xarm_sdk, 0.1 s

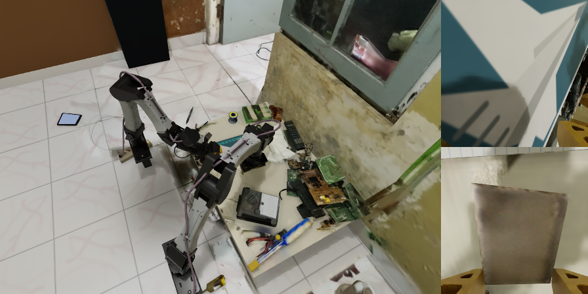R 412 -90 70, 5 8 -100, 99 -12 4, 40. L 312 47 47, 76 -38 -53, 48 -24 85, 55. Camera 55 -517 938, 26 54 -80, 90 -44 0
right.set_servo_cartesian([412.4, -89.8, 69.6, 177.5, -4.7, 83.2])
right.set_gripper_position(359)
left.set_servo_cartesian([311.5, 47.2, 46.7, 122.2, 0.2, 63.5])
left.set_gripper_position(501)

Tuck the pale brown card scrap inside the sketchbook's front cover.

right.set_servo_cartesian([401.8, -84.1, 44.8, 180.8, -4.4, 84.8])
right.set_gripper_position(321)
left.set_servo_cartesian([311.3, 47.1, 46.9, 122.2, 0.3, 63.6])
left.set_gripper_position(495)
